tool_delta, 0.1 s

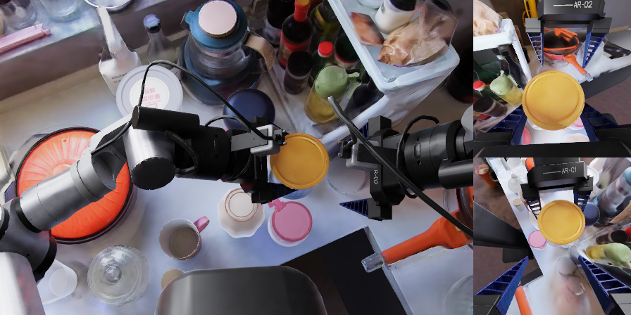R 190 809 193, -58 81 5, 8 -1 100, 103. L 107 832 218, 90 44 3, 3 0 -100, 86. Camera 1060, 0 96 27, 100 0 0

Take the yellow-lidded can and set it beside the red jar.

R491475536496500507501 L493472454516500493488
